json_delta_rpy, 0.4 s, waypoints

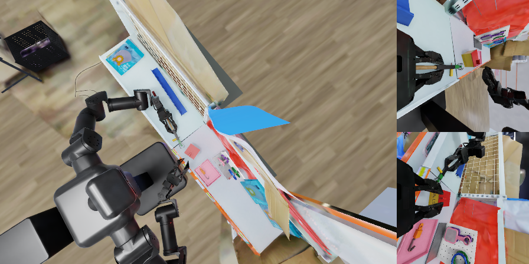R 319 -56 101, 87 40 -29, 44 -89 8, 27. L 352 157 13, -8 -86 -50, -100 9 0, 16. Camera 418 -52 1194, 6 10 -99, 84 -55 0

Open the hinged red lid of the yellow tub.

{"right": {"position": {"x": 7.1, "y": 1.8, "z": -17.3}, "rotation": {"roll": 3.8, "pitch": 3.0, "yaw": -4.8}}, "left": {"position": {"x": 0.1, "y": 0.1, "z": 0.0}, "rotation": {"roll": 0.0, "pitch": -0.1, "yaw": 0.0}, "grip": 0.00}}
